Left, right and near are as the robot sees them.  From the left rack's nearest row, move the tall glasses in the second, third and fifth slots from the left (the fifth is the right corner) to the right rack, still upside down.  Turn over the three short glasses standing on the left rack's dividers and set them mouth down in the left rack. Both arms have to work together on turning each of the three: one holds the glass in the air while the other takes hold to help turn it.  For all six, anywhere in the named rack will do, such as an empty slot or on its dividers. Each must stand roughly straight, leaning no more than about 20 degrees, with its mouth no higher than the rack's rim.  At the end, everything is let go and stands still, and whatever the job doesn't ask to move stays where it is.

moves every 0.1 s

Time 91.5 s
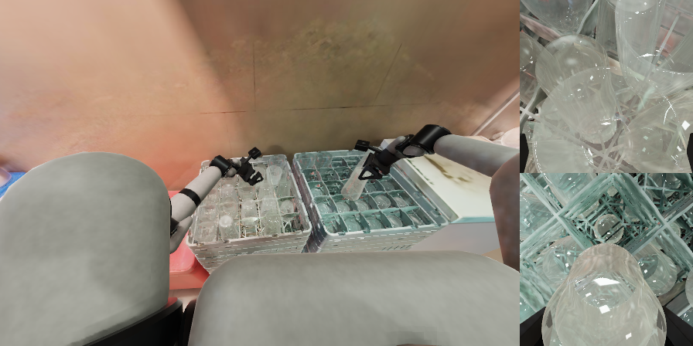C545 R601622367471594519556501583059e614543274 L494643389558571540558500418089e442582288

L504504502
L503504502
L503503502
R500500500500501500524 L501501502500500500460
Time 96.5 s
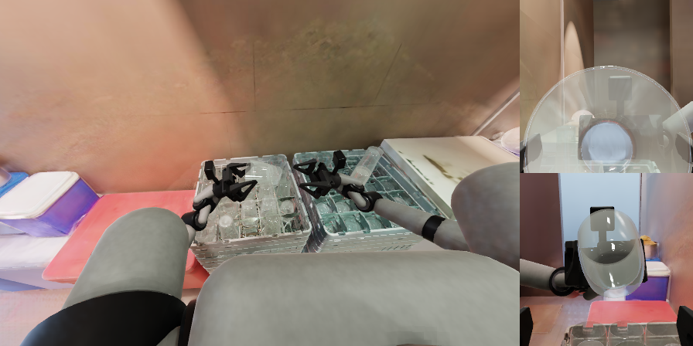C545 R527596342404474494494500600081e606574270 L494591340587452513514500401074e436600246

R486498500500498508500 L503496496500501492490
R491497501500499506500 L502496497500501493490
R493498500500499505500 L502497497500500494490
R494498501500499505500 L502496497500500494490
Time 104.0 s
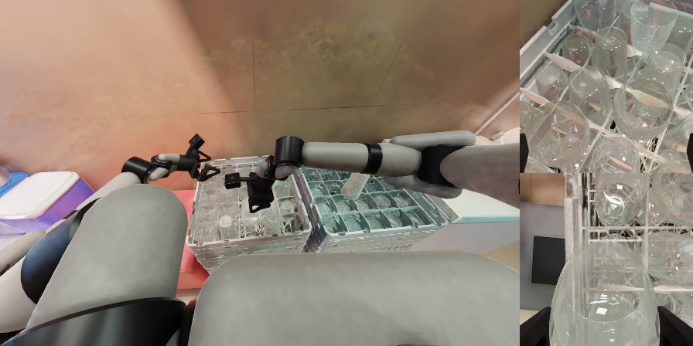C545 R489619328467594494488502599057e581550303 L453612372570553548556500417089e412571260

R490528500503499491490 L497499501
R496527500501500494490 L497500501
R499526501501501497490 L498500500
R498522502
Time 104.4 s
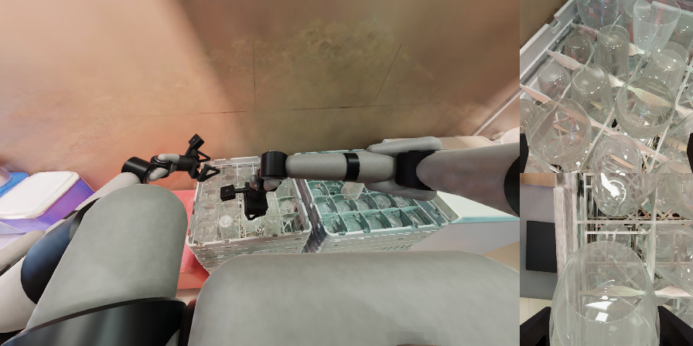C545 R488630328474596496487501599057e574554304 L452613372570553548557500418089e412570260

R498521502
R500518500 L500498500
R499512501 L500498500
R498509502 L501498500
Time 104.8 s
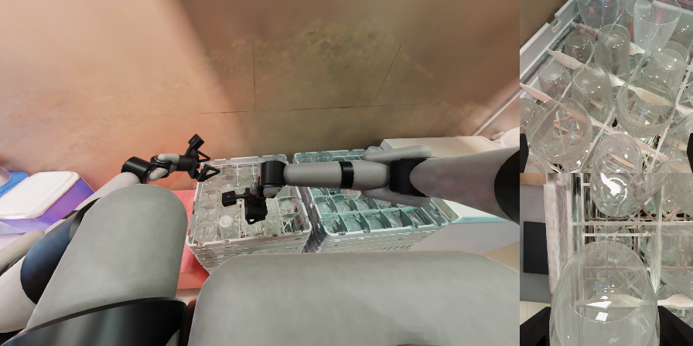C545 R488636328474597496488501599057e573558304 L452613372570553548557500418089e412570260

R498508502
R499508501
R500508501
R500507502
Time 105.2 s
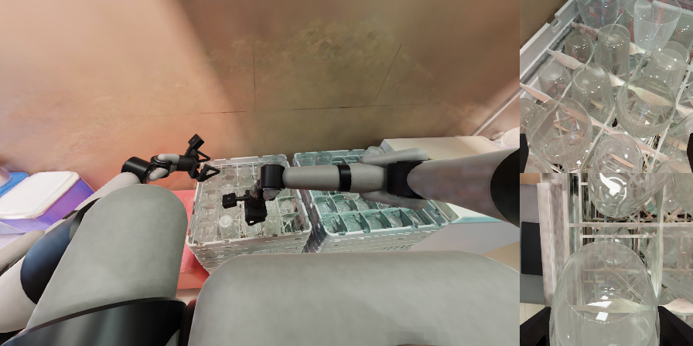C545 R488639328474596496488501599057e572559303 L452613372570553548557500418089e412570260

R499507502
R498505501
R499503501
R499501502
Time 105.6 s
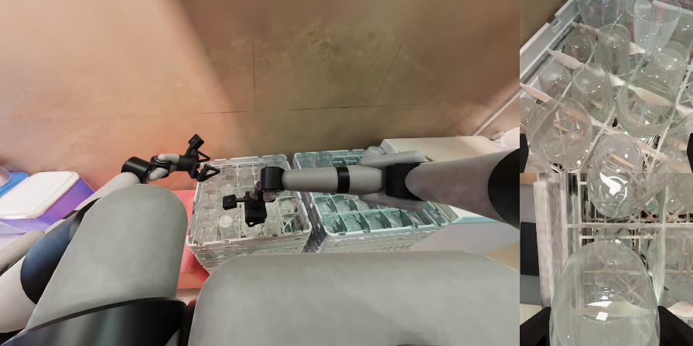C545 R487641328474596496488501599057e572560303 L452613372570553548557500418089e412570260

R499500502
hold
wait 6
R499506503
R497513506
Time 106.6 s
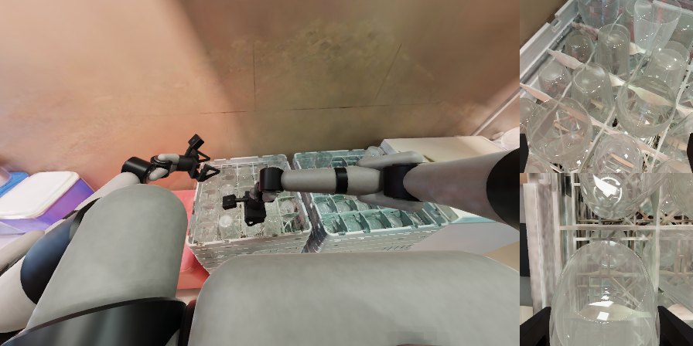C545 R487643329474596497488500599057e571562303 L452613372570553548557500418089e412570260

R498521503
R498525498
R499527496
R500526498
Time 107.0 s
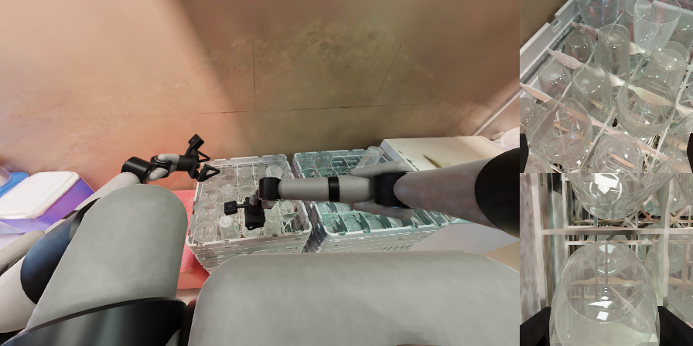C545 R487654330474597497488500599057e568566302 L452613372570553548557500418089e412570260

R499515500
R499512499
R498513500
R498514499
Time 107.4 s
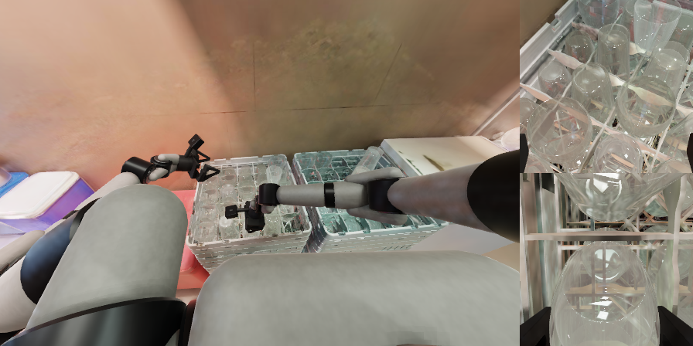C545 R486660330474597497488500599057e566570301 L452613372570553548557500418089e412570260

R500511498
R499508499
R499506500
R499505500
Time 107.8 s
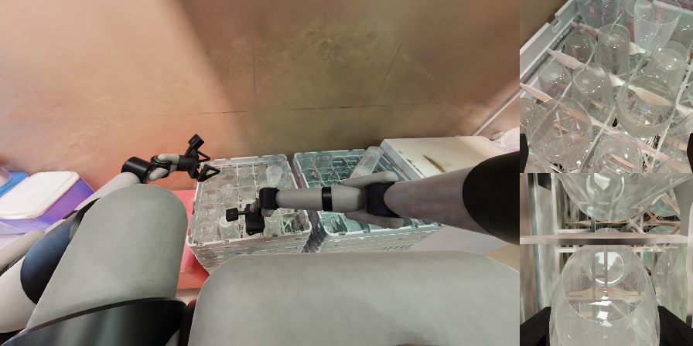C545 R486664330474596497488500599057e565572300 L452613372570553548557500418089e412570260

R500506500
R499506500
R499505499
R499502499
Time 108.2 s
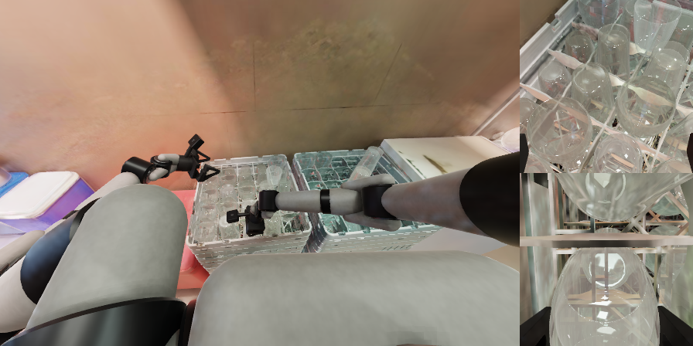C545 R486667330474597496488500599057e564573300 L452613372570553548557500418089e412570259

hold
hold
hold
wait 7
R500499501500500500514
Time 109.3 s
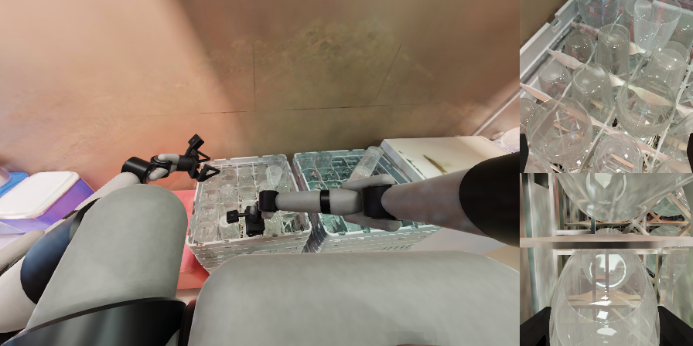C545 R486667329474596496488500599057e564573300 L452613372570553548557500418089e412570259

R500499501500500500508
R500499500499500500506
hold
R502500499
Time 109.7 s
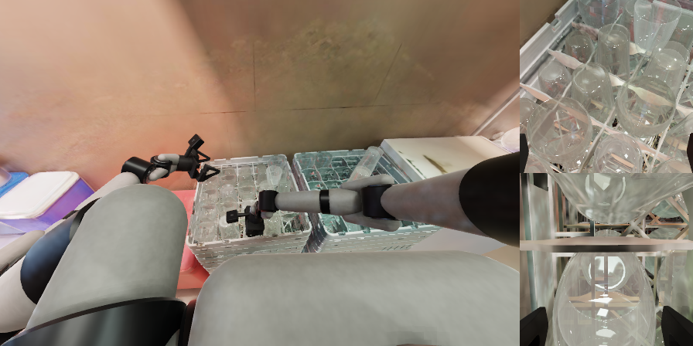C545 R486667330474596497488500599063e564573300 L452613372570553548557500418089e412570259

hold
R501487499
R501475499
R500459500
R503454501
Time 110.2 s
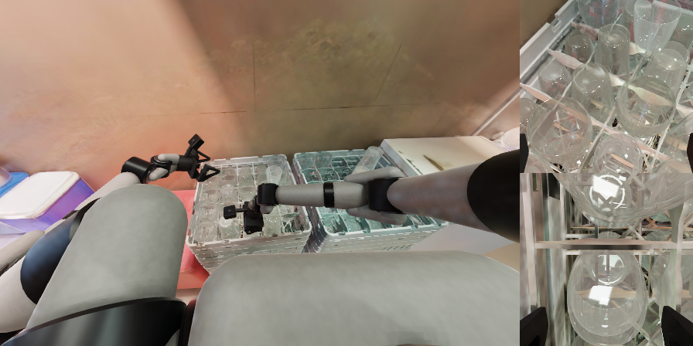C545 R485656329473596496487500599063e567568301 L452613372569553548557500418089e412570260

R504452502
R504451503
R500460500501507503511
R496469499502512507511
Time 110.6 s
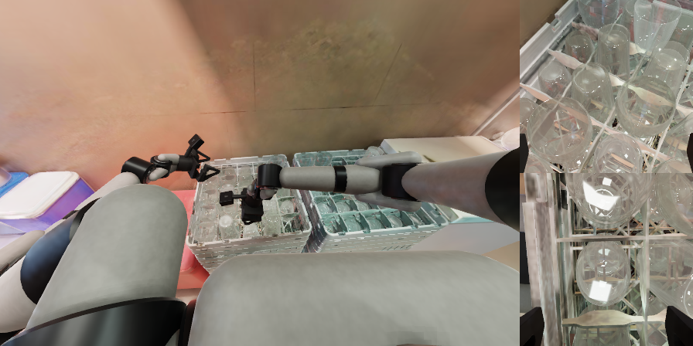C545 R484637330470595500493498600071e571563302 L452613372569553548557500418089e412570260

R494488494502515509506
R494502491501516510500
R493507491501516511500
R493506491501516511500
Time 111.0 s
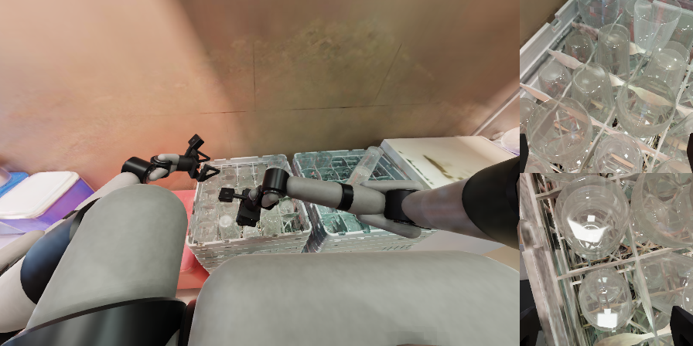C545 R481636329458590510512495599074e575574296 L452613372569553548557500418089e412570259

R492504491501516510500
R492504491501516510500
R491504491501516511500
R492504492501514510500
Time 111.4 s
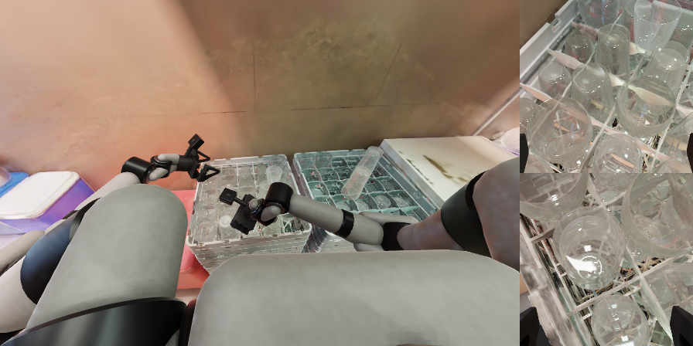C545 R476637326448582525537495593074e575590283 L452613372570553548557500418090e412570259

R495503493500509506500
R497501496500508505500e493521472
R496499500502510506500e490523468
R493502493500510508500
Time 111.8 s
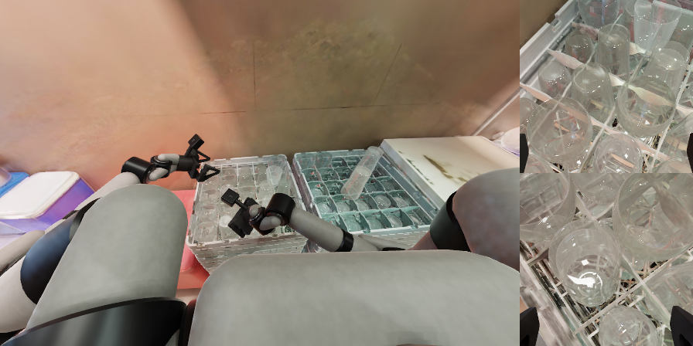C545 R475638325445577533549498587074e572599272 L452613372569553548557500418090e412570259

R494501492500506505500
R497499498501506504500
R496497502502507505500e488514473
R497499499501505503500e489512477
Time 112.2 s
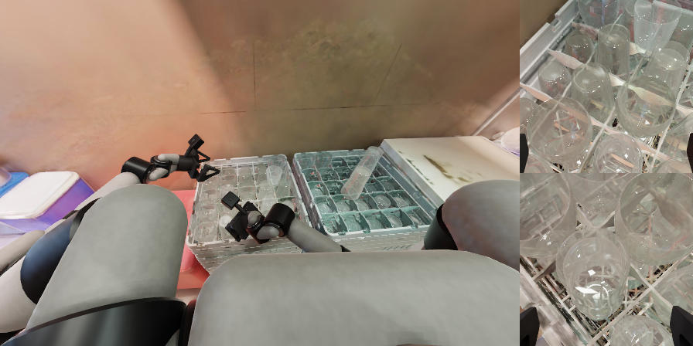C545 R474639325444572540557499582074e570603264 L452613372570553548557500418090e412570259

R496500495
R499498499
R499498499
hold
hold
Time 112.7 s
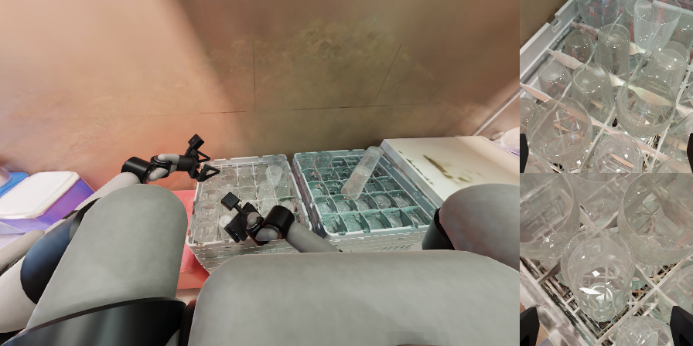C545 R473639324444572540558500582074e568604262 L452613372569553548557500418090e412570259

hold
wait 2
R494504501
R488510502501500501500
R484515505
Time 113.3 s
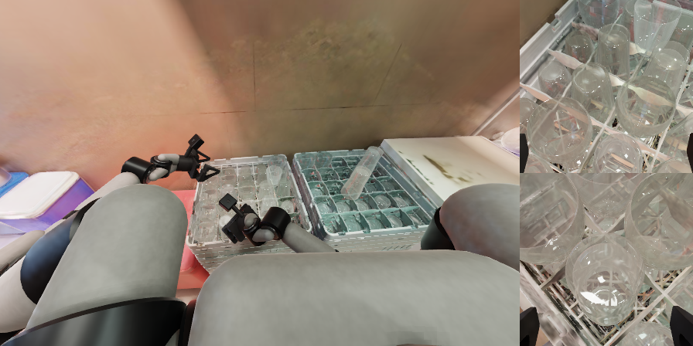C545 R470641325443572540558500582074e566605262 L452613372569553548557500418090e412570259

R486515508e481505495
R488510507e482505494
R489508505
R492508506
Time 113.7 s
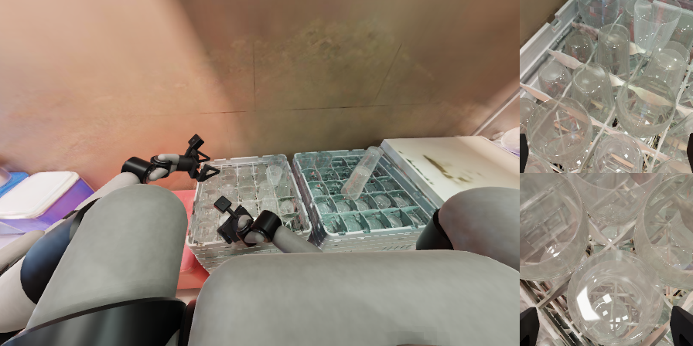C545 R466646326443572539557500582074e561606261 L452613372569553548557500418090e412570259

R495507507
R496505506
R496505505
R497505505e492501496
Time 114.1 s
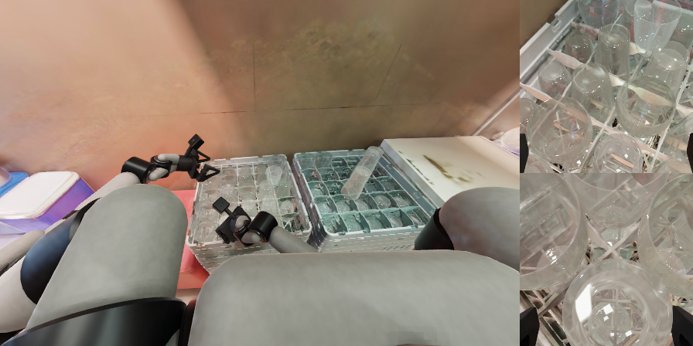C545 R464649327443572539557501582074e559606262 L452613372569553548557500418090e412570259

R497505505e491502495
R496505504
R497504501
R500501502500501500460
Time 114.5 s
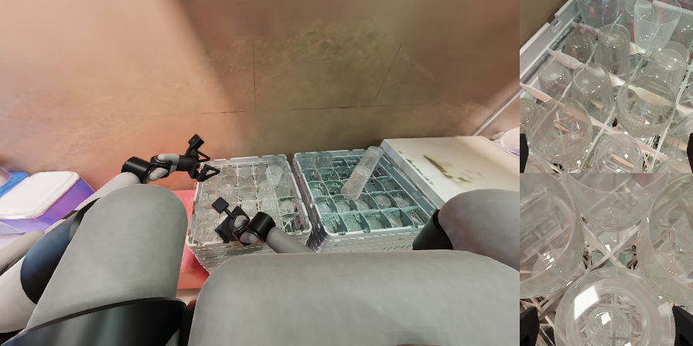C545 R462651329443572540557500582066e556607261 L452613372569553548557500418090e412570259

R500499502500501500460
R500500501500500500460
R501499501500500500460
R501499501500500500460
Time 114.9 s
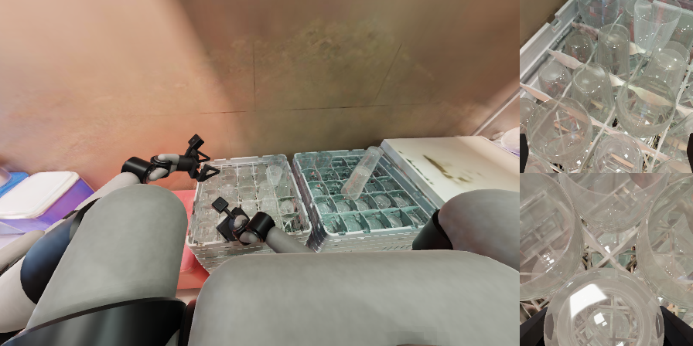C545 R462651329443572540558501582057e556607261 L452613372569553548557500418090e412570259

R501500501500500500460
hold
hold
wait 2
R501487500
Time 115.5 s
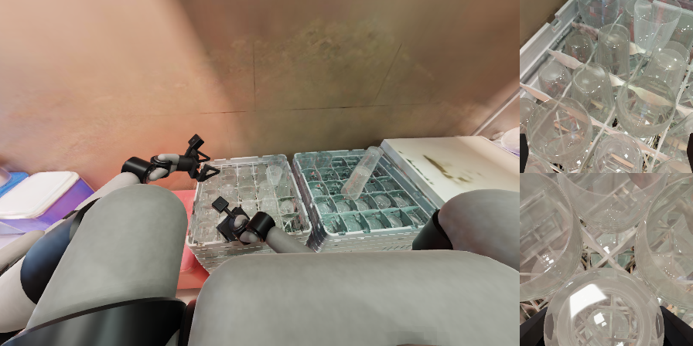C545 R463651329443572540558501582057e556607261 L452613372569553548557500418090e412570259

R500473500
R498461500
R495454502502500502490
R494454502502500502490
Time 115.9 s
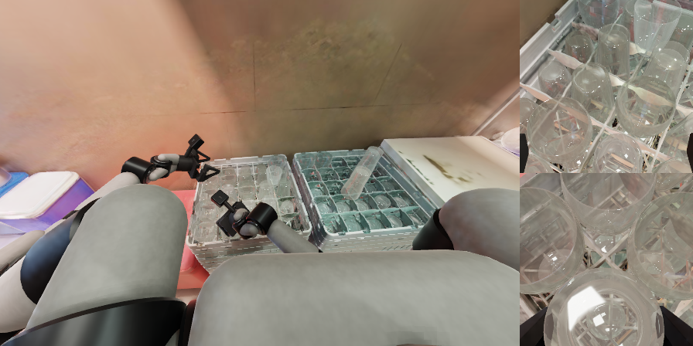C545 R464642329445574539558501581057e556607262 L452613372569553548557500418090e412570259

R494454503
R495454502
R496454502
R496454502
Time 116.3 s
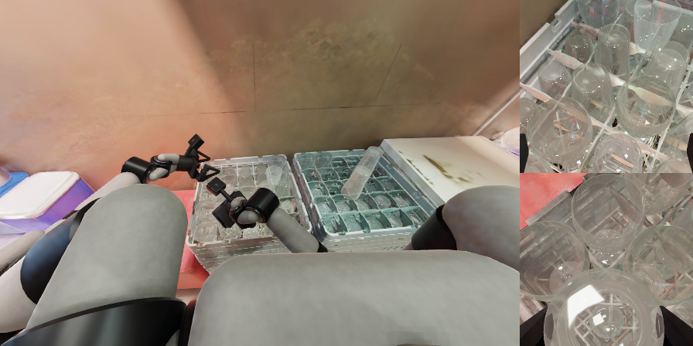C545 R464627329444573539558501581057e553606265 L452613372569553548557500418090e412570259

R495453502
R494453501502499502490
R502455505502499502490
R511458508502500502490
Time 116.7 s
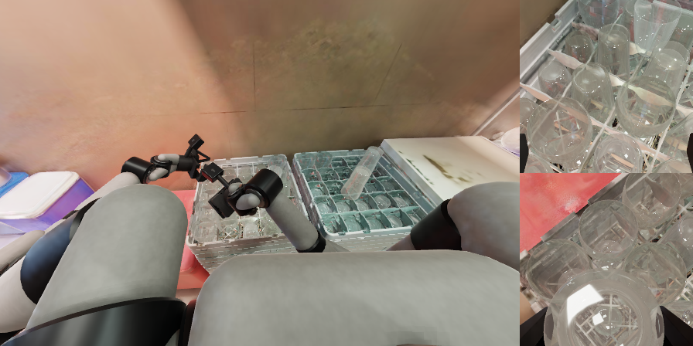C545 R465611330444573539558501581057e550603270 L452613372569553548557500418090e412570259

R513463510
R519475513
R528486517503499500490
R534496517
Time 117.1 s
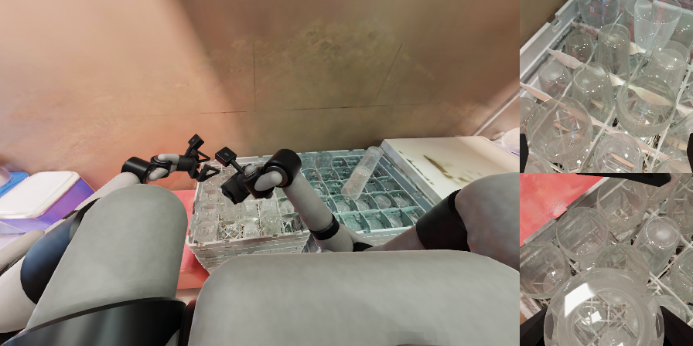C545 R475604336444573540559501581057e556600276 L452613372569553548557500418090e412570259

R521496508
R520494509
R523492512
R532494517
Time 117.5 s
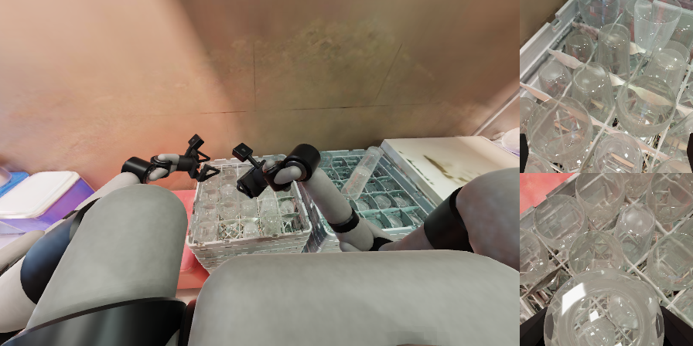C545 R486604341444572540559501581057e567598278 L452613372569553548557500418090e412570259

R521495511
R520495509
R523493512
R533494518
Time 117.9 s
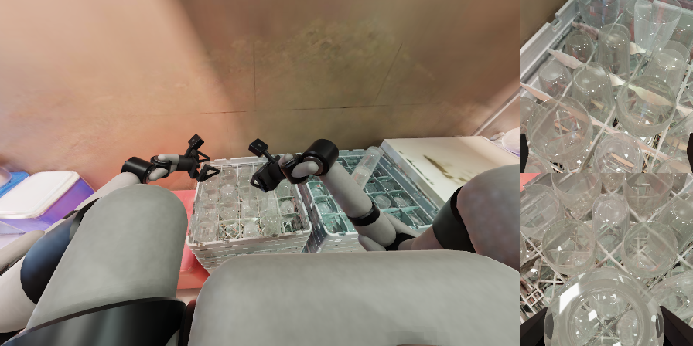C545 R497605347444572540558501581057e578594279 L452613372569553548557500418090e412570259

R521495511501500500490
R519495508e528479504
R522493511e534472504
R538495521503501498490
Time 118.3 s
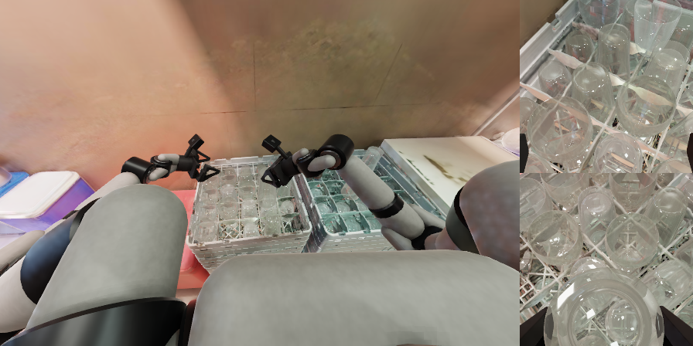C545 R506604352442572539558502581057e589587279 L452613372569553548557500418090e412570259

R528497516502501498490
R521498509
R522494512
R533494518e526470498
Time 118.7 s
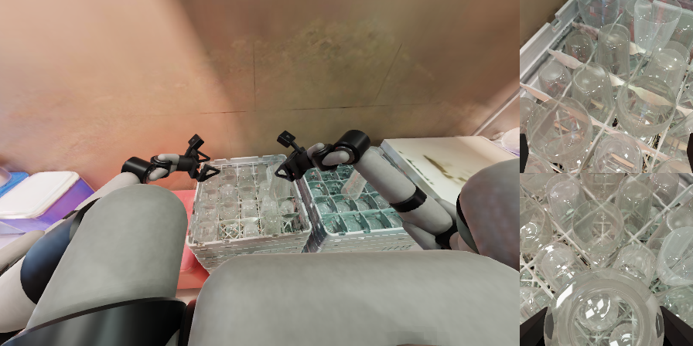C545 R517604358443572540558501581057e597580278 L452613372569553548557500418090e412570260

R523496513e520474499
R523496511 L507501502
R524493514 L514503503499500501500
R532494518 L519504504499500502500
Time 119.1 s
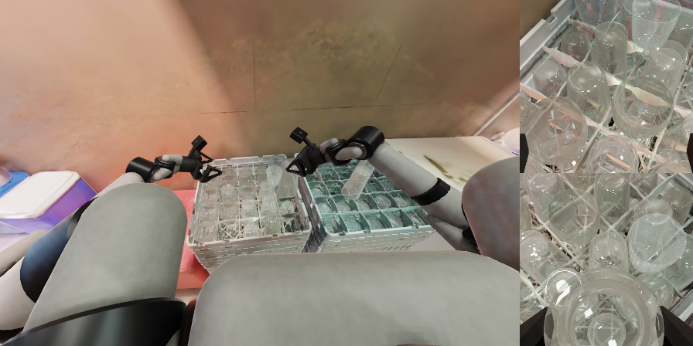C545 R528605363443572539558502581057e604573277 L455615372569555547558498418090e413571261

R524496513 L514500505
R522496511 L520500507501499502500
R525493514502500500490 L528505508499498504500
R533493519 L538506507498500503500
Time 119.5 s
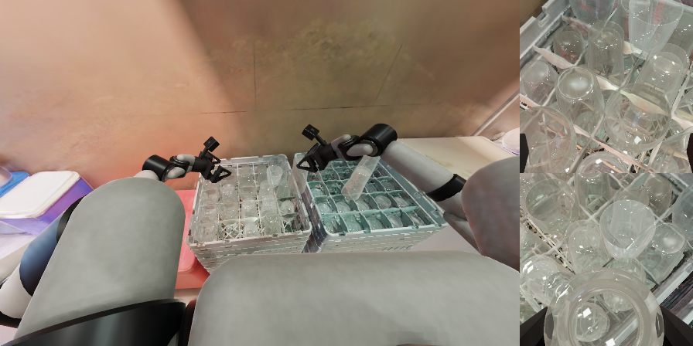C545 R539605368443572540558502581057e608568276 L465618374566559547559498419090e416574264

R525495515e508483500 L526500508
R522495513e506484501 L524499509501499502500
R525493515 L528504509500498504500
R530494517 L537507508499499503500
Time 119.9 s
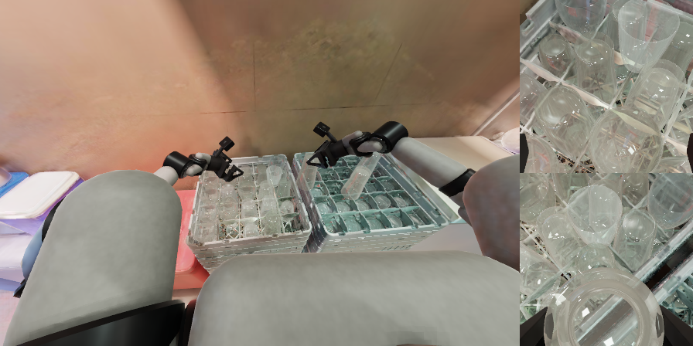C545 R549606374443572539559502581057e610563275 L476621376564562546559499420090e421577270

R525493515 L526502508
R522491514 L524501510500499503500
R523492515 L526505510499498504500
R532492520 L537505509498499503500
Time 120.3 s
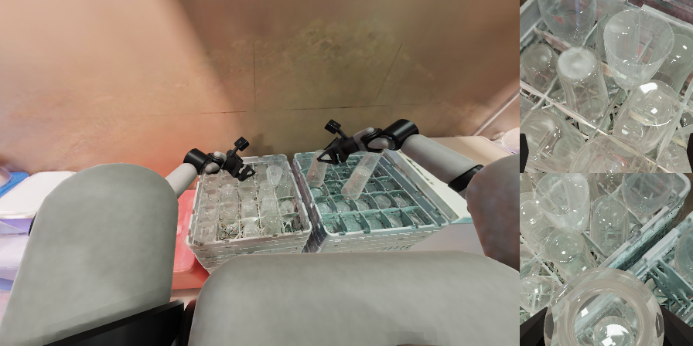C545 R561607379444573539559502581057e611561276 L488623379561565545561499420090e427579276

R523491516 L527502507
R516497513 L523501509500499502500
R511502511 L522504509500499503500
R512505511 L525504507500500503500
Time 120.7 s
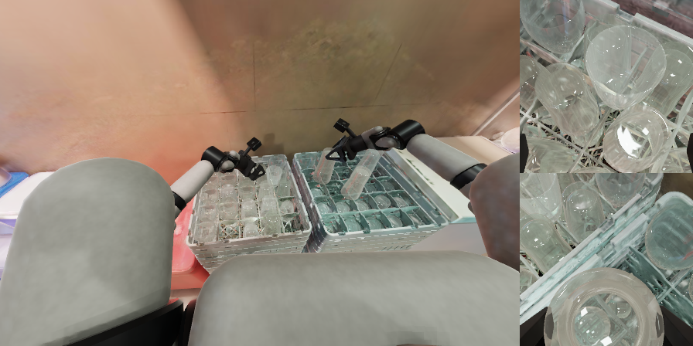C545 R569609383444573540559501580057e610560277 L496626381559567545561499421090e433581281

R509504508 L522502506500500502500
R505501508 L515500507
R499496506 L508499504
R498497505 L507500503500499502500
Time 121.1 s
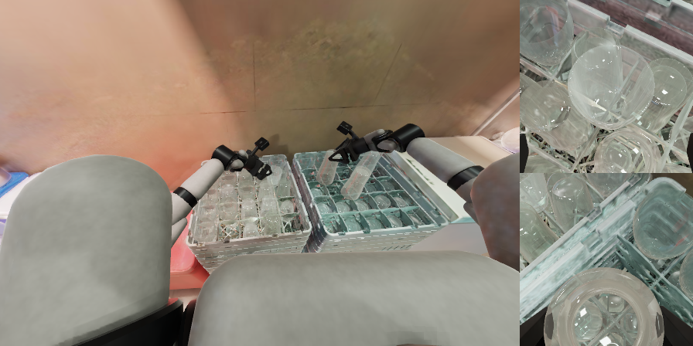C545 R574612386445573541560501580057e609562278 L503627382558569544561499421090e438582284

R498499504 L506501504
R499501504 L509500503
R499501503 L508500503
R498501503 L506501503500499502500
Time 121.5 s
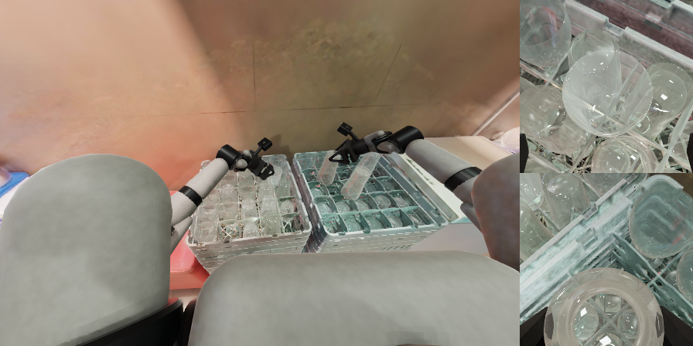C545 R575615387445573541560501580057e608563279 L506628383557570544562499422090e440583285

R499502503 L507500503
R498501503 L507499504
R496499502 L503499503
R495497502
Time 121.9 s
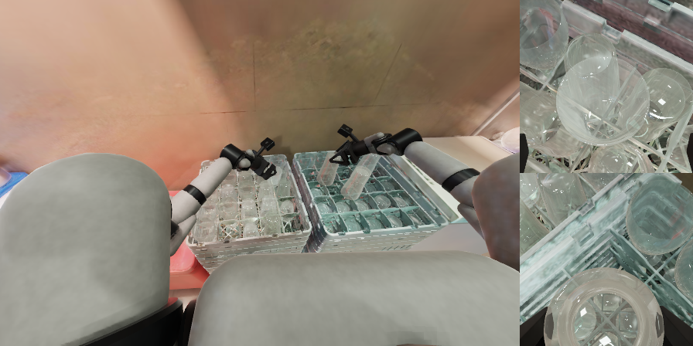C545 R576616387445573541560501580057e608563279 L508628383556570544562499422090e442583287

R495495502 L500499502
R495495501 L500499502
R496495501 L500499502
R496495501 L500498501
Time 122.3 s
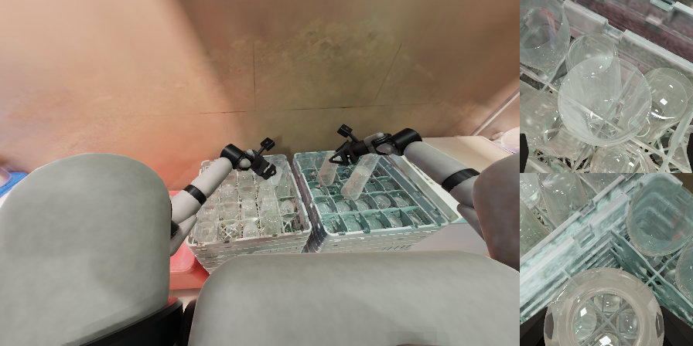C545 R576616387444572541560501580057e608563279 L508628384556570544562499422090e442583287

R497495502
R498495502
R498496501
R499498500
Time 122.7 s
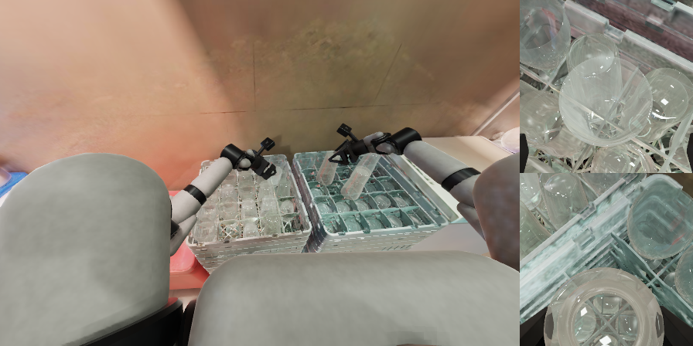C545 R575616388444572541559500581057e607563279 L508628384556570544563500422090e443583287

R499499500
R500499500
hold
R500504501 L505506504
R500508501 L509514507
R499510501499501501490 L514520508
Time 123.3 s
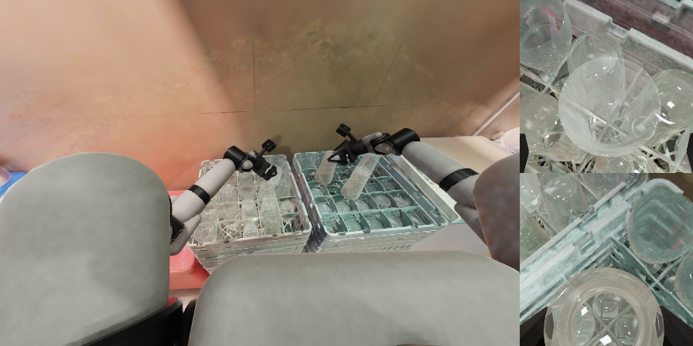C545 R575616388444571541559500581057e607564280 L509633386555571545563500422090e445583288

R501510500 L514519508
R501508500 L512513507499500500500
R500505499 L510509505
R499503499 L508507505
